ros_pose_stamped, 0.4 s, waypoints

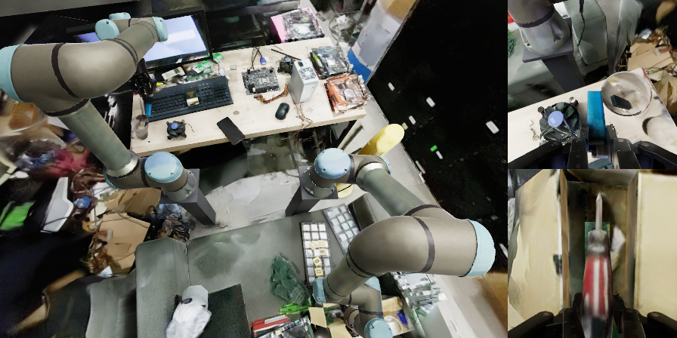R -538 -388 -161, 0 1 -100, -99 -15 0, 35. L 358 445 164, -56 -7 -83, 12 98 -17, 22. Camera -347 -6 991, 40 -2 -92, -3 -100 1
right_pose: {position: {x: -0.5380, y: -0.3878, z: -0.1608}, orientation: {x: -0.760, y: 0.650, z: 0.002, w: 0.002}}
right_gripper: {position: 0.0355}
left_pose: {position: {x: 0.3583, y: 0.4455, z: 0.1638}, orientation: {x: -0.084, y: -0.952, z: 0.064, w: 0.288}}
left_gripper: {position: 0.0217}

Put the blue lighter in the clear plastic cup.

right_pose: {position: {x: -0.5374, y: -0.3879, z: -0.1610}, orientation: {x: -0.760, y: 0.650, z: 0.001, w: 0.002}}
right_gripper: {position: 0.0446}
left_pose: {position: {x: 0.3371, y: 0.4462, z: 0.1885}, orientation: {x: -0.345, y: -0.926, z: 0.073, w: 0.133}}
left_gripper: {position: 0.0000}
